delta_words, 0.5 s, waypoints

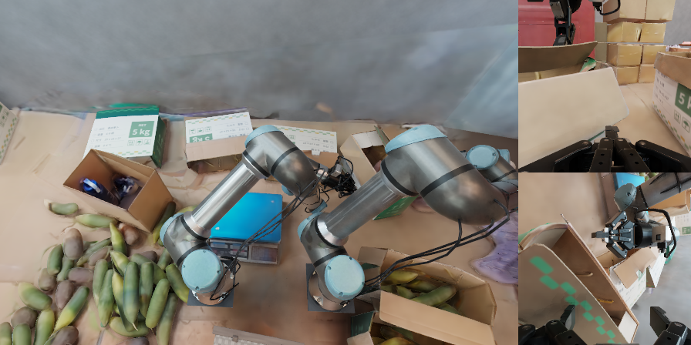R 576 945 594, -71 62 34, -56 -78 27, 88. L 427 1068 535, 89 31 -33, -35 -1 -94, 0. Camera 1272, -1 86 51, 100 1 0

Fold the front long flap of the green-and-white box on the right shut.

R left 10 down 27 tipnear 3 tipright 7 L right 0 close 1
